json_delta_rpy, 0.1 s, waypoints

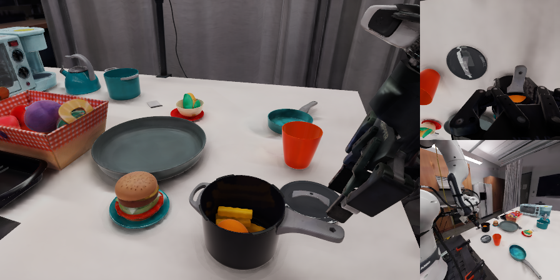R 353 206 108, 33 -1 -95, -3 100 -1, 49. Camera 387 499 339, 37 -78 -50, -91 -41 -2

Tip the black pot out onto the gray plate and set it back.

{"arm": {"position": {"x": 1.1, "y": 18.0, "z": 5.6}, "rotation": {"roll": 0.8, "pitch": -4.5, "yaw": -0.7}, "grip": 0.54}}
